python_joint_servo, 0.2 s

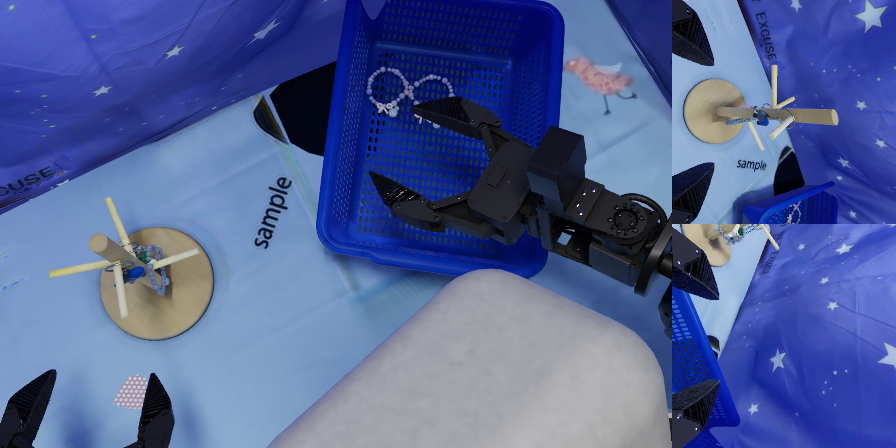R joints 42 -38 -2 -147 -28 24 2, 357 -136 207, 79 49 -36, 51 -86 -4, 79. L joints 64 29 32 -162 34 41 -11, 275 221 205, 71 -39 -59, -48 -88 1, 92. Camera 158 26 1012, 18 -9 -98, -44 -90 0
right.servo_j([0.725, -0.656, -0.032, -2.562, -0.496, 0.422, 0.032])
right.gripper.move(0.079)
left.servo_j([1.118, 0.507, 0.556, -2.831, 0.594, 0.723, -0.198])
left.gripper.move(0.092)

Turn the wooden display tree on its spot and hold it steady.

right.servo_j([0.682, -0.654, 0.076, -2.535, -0.432, 0.389, 0.028])
right.gripper.move(0.078)
left.servo_j([1.119, 0.555, 0.639, -2.843, 0.672, 0.734, -0.202])
